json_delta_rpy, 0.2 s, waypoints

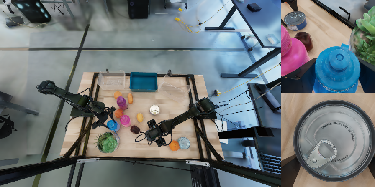R -188 -78 27, -11 21 -97, 90 44 0, 80. L -141 223 163, -52 -57 -64, -74 67 1, 47. Camera -256 21 933, 42 1 -91, 2 -100 0

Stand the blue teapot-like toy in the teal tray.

{"right": {"position": {"x": 10.5, "y": -5.1, "z": 23.0}, "rotation": {"roll": -0.3, "pitch": 0.0, "yaw": -1.5}, "grip": 0.49}, "left": {"position": {"x": 0.2, "y": 0.1, "z": 0.1}, "grip": 0.02}}
